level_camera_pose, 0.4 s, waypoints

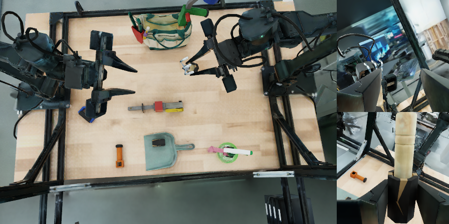R 60 606 254, -90 36 -26, -37 -29 88, 28. L -84 504 180, 96 -12 -23, -16 45 -88, 41. Camera 986, 0 98 22, 100 1 0
R515652313410536474463471588028 L479626295596488477484545412041

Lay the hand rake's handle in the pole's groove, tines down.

R493637299407513465463453580000 L479626295596488477484545412042
